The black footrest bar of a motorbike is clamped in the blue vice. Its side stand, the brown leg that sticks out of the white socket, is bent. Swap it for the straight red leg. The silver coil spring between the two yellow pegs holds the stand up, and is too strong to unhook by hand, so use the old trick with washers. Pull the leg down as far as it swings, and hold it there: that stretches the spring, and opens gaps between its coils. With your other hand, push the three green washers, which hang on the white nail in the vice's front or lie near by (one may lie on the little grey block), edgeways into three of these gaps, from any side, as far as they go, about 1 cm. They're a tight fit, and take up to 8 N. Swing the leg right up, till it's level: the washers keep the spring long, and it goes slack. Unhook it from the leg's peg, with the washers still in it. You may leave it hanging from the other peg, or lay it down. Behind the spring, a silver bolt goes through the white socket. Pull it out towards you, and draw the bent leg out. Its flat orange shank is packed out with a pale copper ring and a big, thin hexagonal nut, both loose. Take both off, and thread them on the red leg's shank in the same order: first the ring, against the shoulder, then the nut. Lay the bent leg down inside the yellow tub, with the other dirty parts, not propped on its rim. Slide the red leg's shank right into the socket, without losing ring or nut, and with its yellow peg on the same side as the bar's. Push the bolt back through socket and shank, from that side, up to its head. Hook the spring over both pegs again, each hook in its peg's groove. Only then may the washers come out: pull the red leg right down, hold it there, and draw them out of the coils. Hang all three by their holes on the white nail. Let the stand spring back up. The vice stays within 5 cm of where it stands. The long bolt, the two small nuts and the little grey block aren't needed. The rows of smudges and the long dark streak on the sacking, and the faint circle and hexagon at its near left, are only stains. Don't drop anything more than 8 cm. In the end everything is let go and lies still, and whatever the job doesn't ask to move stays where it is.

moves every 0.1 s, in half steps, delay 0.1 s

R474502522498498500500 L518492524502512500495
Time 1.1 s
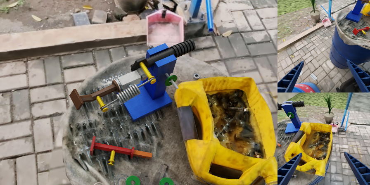C560 R604658315472556578594501533101e607654210 L399662297534560572591499458101e394650197

R450506542 L536482549504524499495
R415506566494492501488e537458541 L559470576507538497489e432448569
R396508579487488504488e550436568 L573464591507544497491e425430588
R387512581479486504484 L583468589504546499487
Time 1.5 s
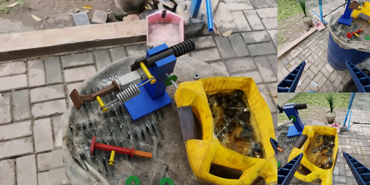C560 R593660325470559575594504534093e611649217 L408657308549557566581500441092e386645207

R386510581477486506490 L590464586506546499491
R386506581475484505486 L597462579504544499487
R387504581473486505491 L602460574504540501491e474420619
R387498585475488504486 L608464563502534502487e488412610
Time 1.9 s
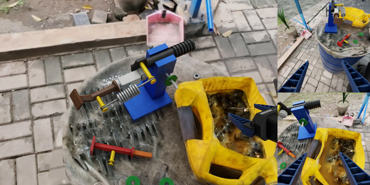C560 R570663341460569560590517541075e617636241 L427650325568554549558502418075e376633230

R382496586479490504491 L611470551499530506491
R378494587485492503488 L613474539499526508489
R379496583489494502492 L612474531496520509493
R407496564494496501492e433480585 L620484522491510517488
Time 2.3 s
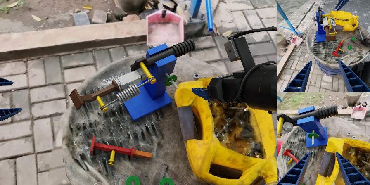C560 R548665357456576547587525542059e606633269 L449644334575557534541502409061e377618252

R431496546498496500495e453474556 L627490519490506523491
R471496525 L623512518483498536486
R486498508 L611530525477486549491
L576534528481486547490
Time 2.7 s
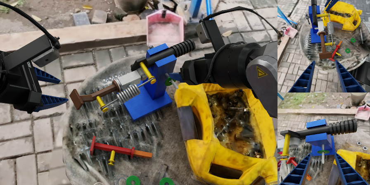C560 R536664365455577544586526544053e597630280 L472647339560576527544497410045e389614275

L546532529485488540494
Re506484499 L517520519492490523500
Re506484499 L511504504499498506500e515480507
R506500501 Le497484495
